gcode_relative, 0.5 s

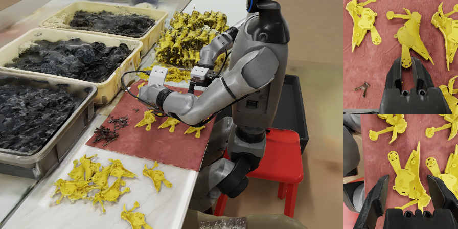R 163 -91 15, 8 54 -84, 99 -15 0, 56. L 299 -61 15, 4 -72 -70, -100 -2 -3, 15. Camera 51 863 687, 17 -78 -60, -98 -21 0

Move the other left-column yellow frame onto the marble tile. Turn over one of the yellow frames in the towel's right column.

T1 G91 G1 X0.1 Y0.8 Z-3.5 A0.1 B0.0 C0.1 S16.5
T2 G91 G1 X0.4 Y-0.1 Z-0.2 A-0.1 B-0.2 C0.1 S30.1
